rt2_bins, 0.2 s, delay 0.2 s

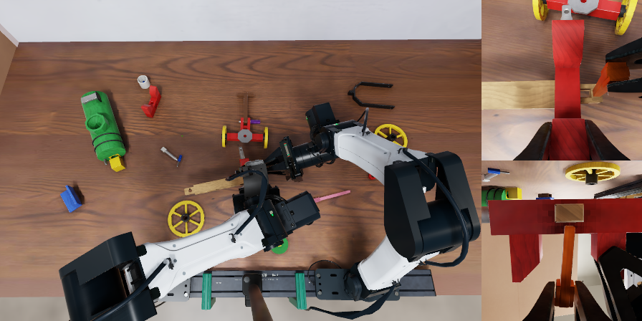R 268 -22 132, -21 93 -29, -98 -21 2, 10. L 224 5 119, 63 14 -76, 20 -98 -2, 20. Camera 56 27 794, 34 0 -94, 0 -100 0

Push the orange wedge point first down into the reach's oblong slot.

0 128 128 128 128 128 128 255 128 129 128 130 129 127 243
